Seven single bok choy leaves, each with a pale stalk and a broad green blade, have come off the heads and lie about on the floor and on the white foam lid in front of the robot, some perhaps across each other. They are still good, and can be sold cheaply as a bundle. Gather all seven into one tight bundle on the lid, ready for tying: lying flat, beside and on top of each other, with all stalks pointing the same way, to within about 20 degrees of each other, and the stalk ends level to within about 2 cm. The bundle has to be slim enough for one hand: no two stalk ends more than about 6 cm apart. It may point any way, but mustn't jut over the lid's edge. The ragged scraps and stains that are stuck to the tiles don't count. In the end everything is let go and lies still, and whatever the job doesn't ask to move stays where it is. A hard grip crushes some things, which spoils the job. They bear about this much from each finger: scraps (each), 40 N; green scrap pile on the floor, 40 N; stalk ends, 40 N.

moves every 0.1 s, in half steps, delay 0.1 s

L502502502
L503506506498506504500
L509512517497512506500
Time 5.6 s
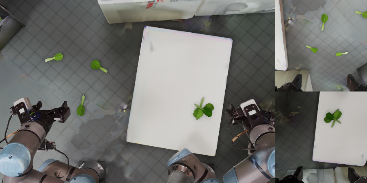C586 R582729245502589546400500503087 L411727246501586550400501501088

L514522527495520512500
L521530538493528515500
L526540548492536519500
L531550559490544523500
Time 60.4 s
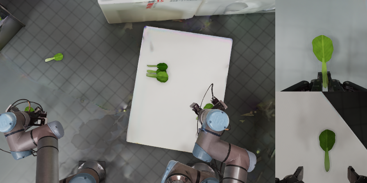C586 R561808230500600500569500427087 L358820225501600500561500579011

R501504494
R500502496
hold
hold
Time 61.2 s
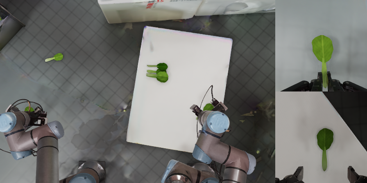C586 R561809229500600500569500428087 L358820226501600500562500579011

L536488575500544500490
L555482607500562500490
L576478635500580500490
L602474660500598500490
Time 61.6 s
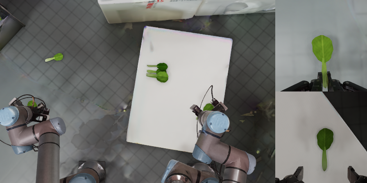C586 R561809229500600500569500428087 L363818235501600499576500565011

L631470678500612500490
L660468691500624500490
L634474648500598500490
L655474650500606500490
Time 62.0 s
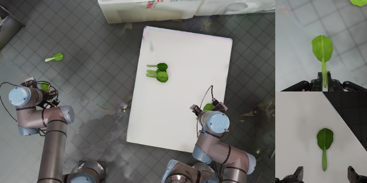C586 R561809229500600500569500428087 L378815256500600499597500524011

L684474651500614500490
L723472660500630500490
L686478625500604500490
L712476621500612498490
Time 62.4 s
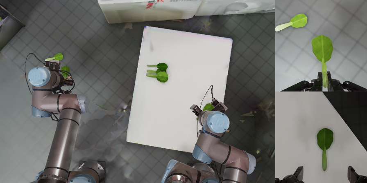C586 R561809229500600500569500428087 L400812274500600499597500477011

L735476613500618498490
L691482585500596498490
L722482582500606500490
L743482570500612500490
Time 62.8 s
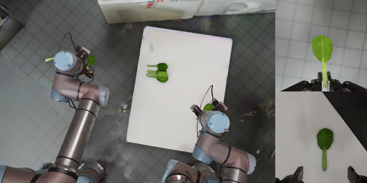C586 R561809229500600500569500428087 L424809287500600499578499438011

L698486552500590500490
L721484544500598500490
L732484530500600500490
L751484520500606500490
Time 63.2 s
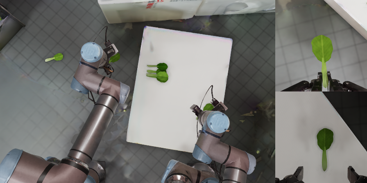C586 R561809229500600500569500428087 L451808293500600499546499411011

L700488512500584500490
L697490501500582500490
L683492492500576498490
L674492487500572498490
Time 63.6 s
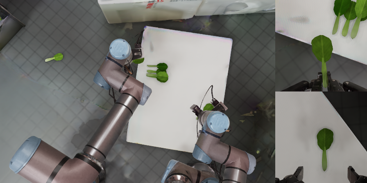C586 R561809229500600500569500428087 L476806294499600499510499401011

L654492483500562498490
L618494484500548500490
L579496489500532500490
L547498492500518500490
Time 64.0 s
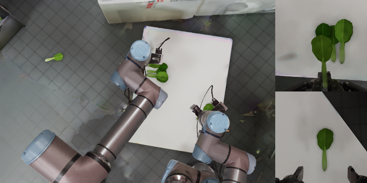C586 R561809229500600500569500428087 L493805293500600499486499401011

L524498496500510500490
L512500499
L506500499
L504500500
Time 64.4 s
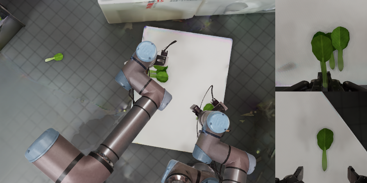C586 R561809229500600500569500428087 L496805292500600499482499402011

hold
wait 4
R500512500 L506508499
R500524500 L512518499
R500536500 L520526498
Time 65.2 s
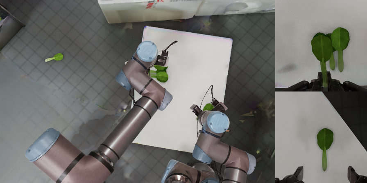C586 R561809230500600500569500428087 L497806292500600499481499402011

R500544498 L524532498
R500548498 L524536496
R500542498 L522532496
R500538498 L514530497
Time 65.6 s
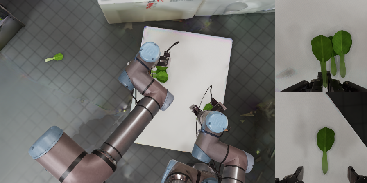C586 R561814229500600500569500428087 L499809292500600499481499402011

R500532498 L510528499
R500526498500500500467 L504522498
R500520500500500500467 L502518498
R500512500500500500460 L500514498500498500514
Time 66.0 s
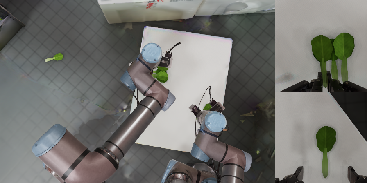C586 R561818229500600500570500428087 L501812292500600499481499402011

R500508500500500500460 L500508498500498500509
R500504500500500500460 L500506500500500500509
R500504498500500500460 L500504500500500500509
R500502498500500500460
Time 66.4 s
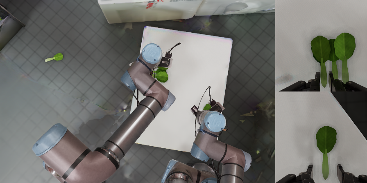C586 R561819229500600500570500428047 L501813292500600499482499402020

R500502498500500500460
R500500500500502500460
R500500500500502500470
R500500500500502500484
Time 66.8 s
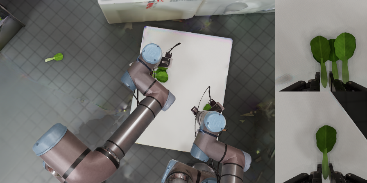C586 R561819229500600500569500428012 L501813292500600499482499402020

R500500500500500500488
R500500500500500500488
R500500500500500500488
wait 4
R500490500 L500490500
R500480500 L500480500
R500470500500516500490 L500470500
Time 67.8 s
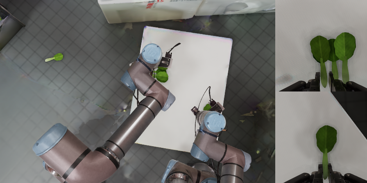C586 R561819229500600500569500428012 L501813292499600499482499402020

R502462502500534500490 L500460500
R502458502500550500490 L500456500500516500540
R502458502500560500490 L500454500500534500540
R502456502500566500490 L500454502500550500540
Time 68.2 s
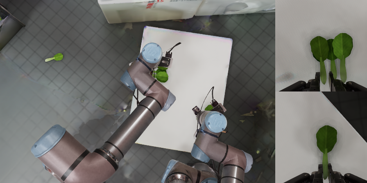C586 R561814229500600500558500418012 L501809292499600499478499402020

R500456502500568500490 L500454502500560500540
R500466500500552500490 L502464502502548498540
R500476500500536500490 L502474502502534498540
R500486500500520500490 L500482502502520498528
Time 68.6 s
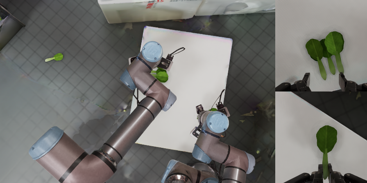C586 R561810229500600500536500407012 L501805292499600499458499409060

R500492500502510500490 L500490502500510500527
R502496502 L500492500500504500514
L500494500
L500496500
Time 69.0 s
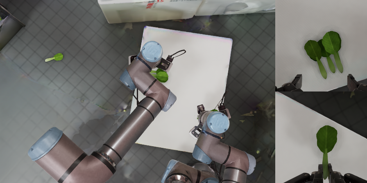C586 R561809229500600500532500405012 L501804292499600499454499411088

hold
hold
hold
hold
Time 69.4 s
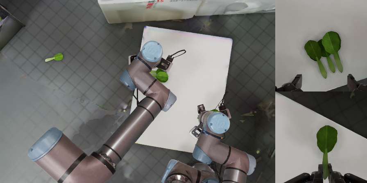C586 R561809229500600501532501405012 L501803292500600499454499411088

hold
L485504511500498500500
L439510535500490500500
L365518568500478500500
L278530601500464500500
L302530587500468500500
L235538595500460500500
